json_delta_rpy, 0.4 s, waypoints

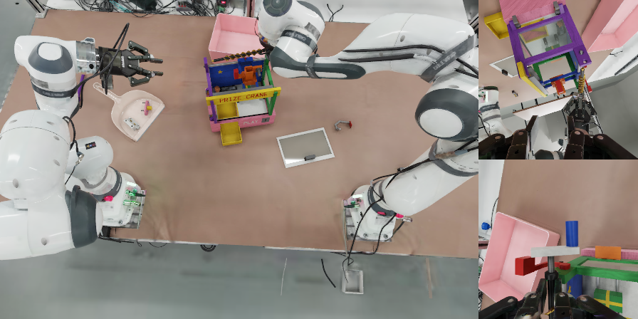R 504 -64 312, 42 -2 -91, -88 -23 -41, 11. L 331 296 402, 25 -87 -43, 95 13 30, 33. Camera -207 10 1090, 32 1 -95, 5 -100 1

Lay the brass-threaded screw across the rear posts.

{"right": {"position": {"x": 4.4, "y": 11.8, "z": -4.7}, "rotation": {"roll": 0.8, "pitch": 0.3, "yaw": 0.7}, "grip": 0.00}, "left": {"position": {"x": 0.0, "y": 0.1, "z": 0.2}}}
